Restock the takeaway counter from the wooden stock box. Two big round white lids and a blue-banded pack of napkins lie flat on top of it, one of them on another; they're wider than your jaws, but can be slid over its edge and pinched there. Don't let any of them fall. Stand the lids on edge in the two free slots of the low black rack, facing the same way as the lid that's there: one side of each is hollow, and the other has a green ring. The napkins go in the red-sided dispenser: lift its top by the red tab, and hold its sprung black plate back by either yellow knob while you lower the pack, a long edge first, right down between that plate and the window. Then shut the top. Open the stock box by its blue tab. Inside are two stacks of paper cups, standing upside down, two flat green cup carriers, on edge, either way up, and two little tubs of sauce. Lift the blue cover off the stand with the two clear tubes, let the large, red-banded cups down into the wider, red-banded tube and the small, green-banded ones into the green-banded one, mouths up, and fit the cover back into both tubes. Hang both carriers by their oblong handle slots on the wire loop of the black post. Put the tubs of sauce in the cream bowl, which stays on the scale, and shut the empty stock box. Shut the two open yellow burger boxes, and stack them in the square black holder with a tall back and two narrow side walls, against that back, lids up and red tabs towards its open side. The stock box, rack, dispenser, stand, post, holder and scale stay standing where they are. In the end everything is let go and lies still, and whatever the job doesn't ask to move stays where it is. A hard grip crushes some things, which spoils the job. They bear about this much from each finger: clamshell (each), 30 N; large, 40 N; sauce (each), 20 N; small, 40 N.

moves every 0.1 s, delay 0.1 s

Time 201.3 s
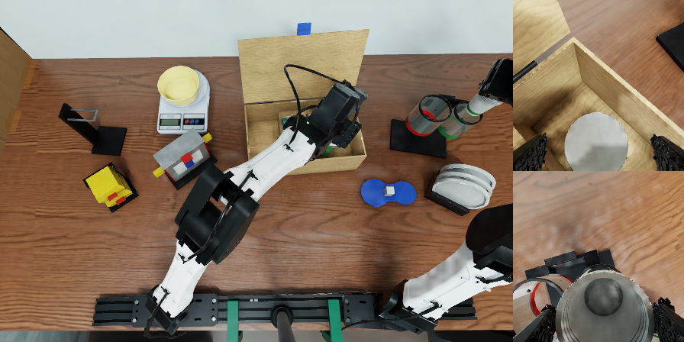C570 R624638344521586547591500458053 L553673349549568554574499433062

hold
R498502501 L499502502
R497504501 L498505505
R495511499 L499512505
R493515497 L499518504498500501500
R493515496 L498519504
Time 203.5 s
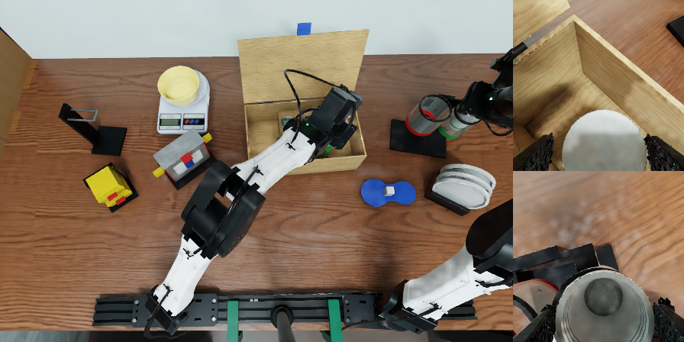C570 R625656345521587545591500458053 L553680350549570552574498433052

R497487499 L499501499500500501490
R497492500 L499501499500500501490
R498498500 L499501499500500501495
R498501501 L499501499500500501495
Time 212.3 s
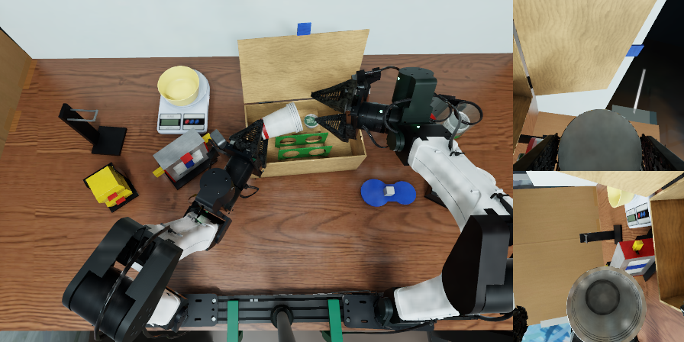C570 R529643339409524534524597495088 L502648332547494588478403505048

R496492494501497501500 L493494498
R497491494501497501500 L495495499
R497491496502498501500 L497498500
R498493498 L498499500
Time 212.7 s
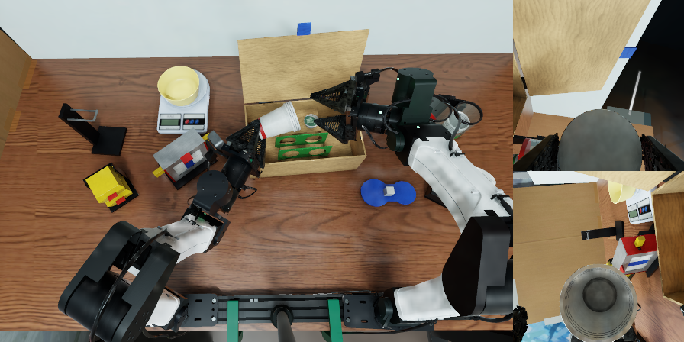C570 R528642337408523533523597494088 L501647331546492588476403504048

R499496499
R500498501
hold
R500498501
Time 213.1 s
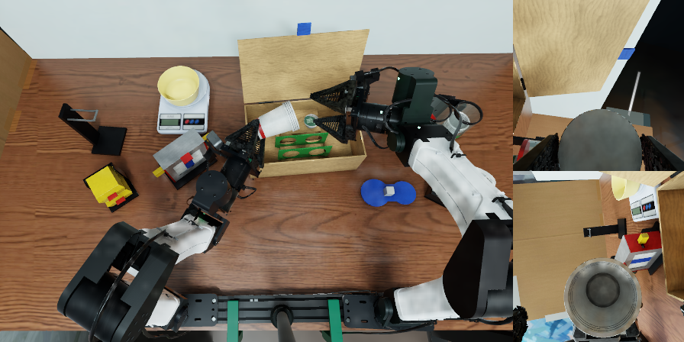C570 R527641337408523532522597495088 L500647331546492588476403504048

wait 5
R497500501500499500500
R494501500500498500500
R487502499500496500500
R483504499499495500500
R487504500499496500500
R489507502498496500500
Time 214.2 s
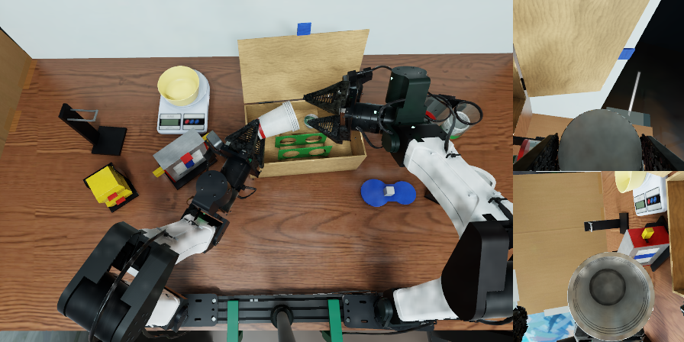C570 R523640335407522528522597497088 L500647331546492588476403504048

R490510504497497500500
R488512504497496500500
R490515503496497500500
R492515504496497500500
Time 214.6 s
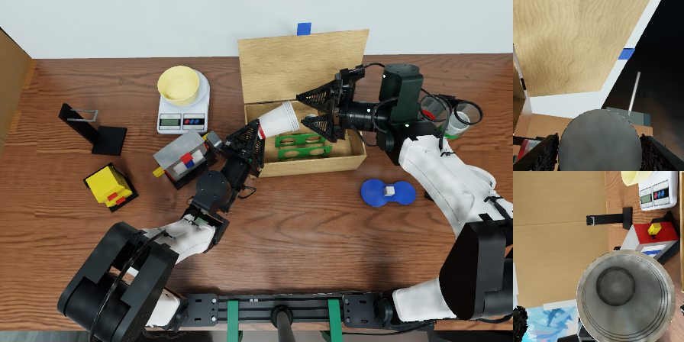C570 R520639335406522525522598499088 L500647331546492588476403504048

R492514505496498500500
R491514505496497500500
R492514505496498500500
R493514504496498500500
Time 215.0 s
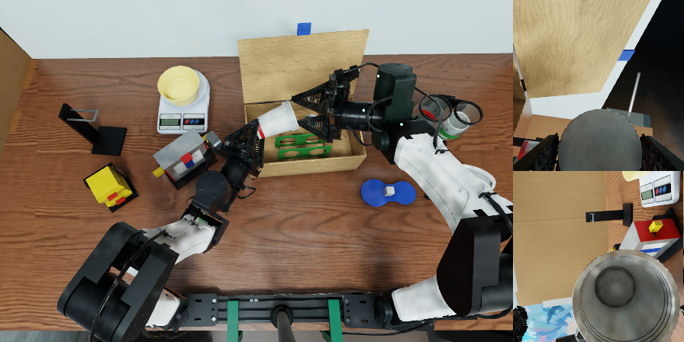C570 R518640335405522523522598499088 L500647331545492589476403504048

R494514503496498500500 L502500500
R494514503495498500500 L502500499
R494514503495498500500 L502500499
R495514503495498500495 L503500500
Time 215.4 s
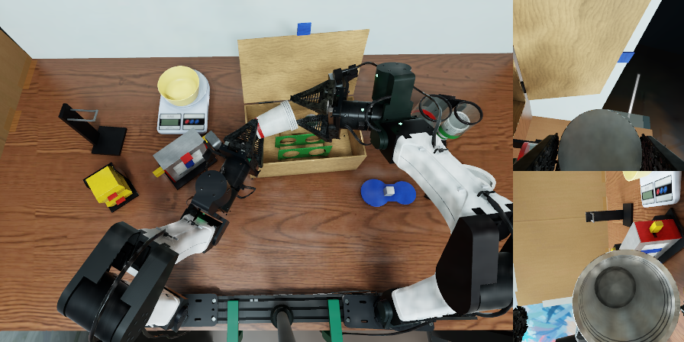C570 R517640335405521523522598500088 L499647331545492589475403504048

R495514503495498500495 L502500500
R496513501496499500490 L502500500
R498508499497499500490 L502500500
R503503501499501500490
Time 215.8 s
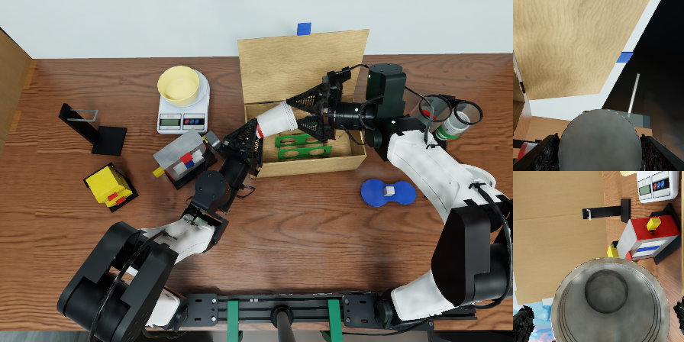C570 R515643335405522520522598497078 L499647331545492589476403503048

R504502502499501500490
R504502502499501500490
R503501501500501500490
R502500500500501500490
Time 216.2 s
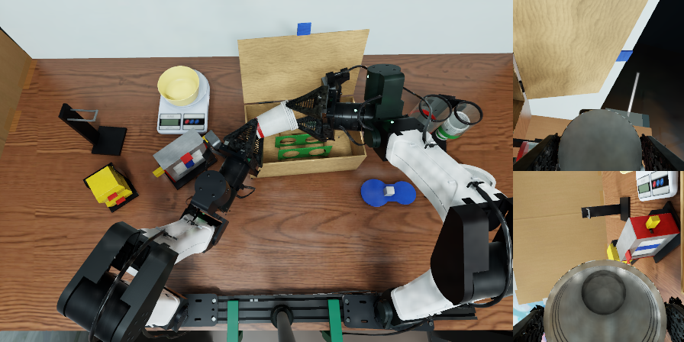C570 R515644335404522519522598496066 L499647331545491589475403503048

R501500500500500500495
R501500500500500500495
R501499500500500500495
R501500500500500500505
